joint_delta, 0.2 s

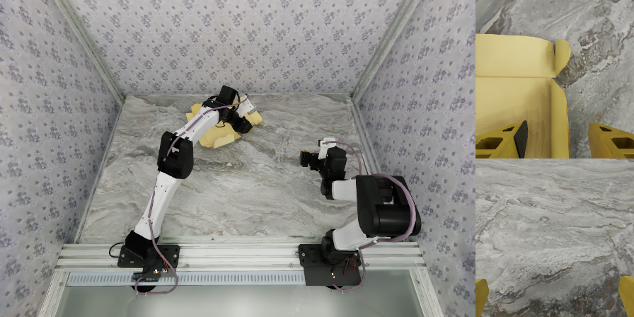R joints -2 89 21 39 1 -2, 375 -320 60, 87 -4 -49, -3 -100 3, 93. L joints -27 155 139 -41 26 26, 542 -38 36, 26 -61 -75, -87 -48 9, 43. Camera -113 -3 855, 50 1 -86, 0 -100 -1

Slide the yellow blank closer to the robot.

L496530538480495491499
